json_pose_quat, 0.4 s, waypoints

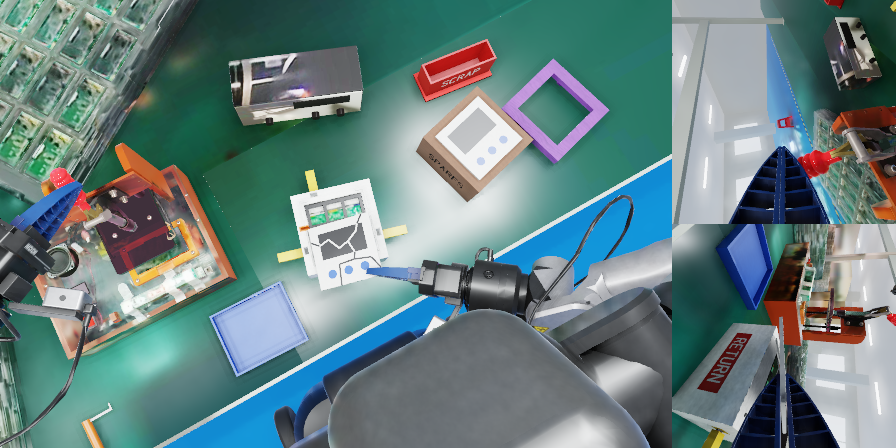R 210 -92 127, 58 76 -29, 17 23 96, 5. L 471 219 408, 49 -83 -26, -13 23 -96, 0. Camera 179 2 1071, 14 -8 -99, -49 -87 0
{"right": {"position": [0.210, -0.092, 0.127], "rotation": [0.194, 0.256, 0.760, 0.565], "gripper": 0.005}, "left": {"position": [0.471, 0.219, 0.408], "rotation": [0.160, -0.209, 0.767, -0.585], "gripper": 0.000}}

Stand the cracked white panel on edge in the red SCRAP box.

{"right": {"position": [0.212, -0.091, 0.133], "rotation": [0.194, 0.257, 0.757, 0.569], "gripper": 0.000}, "left": {"position": [0.471, 0.218, 0.408], "rotation": [0.159, -0.208, 0.767, -0.585]}}
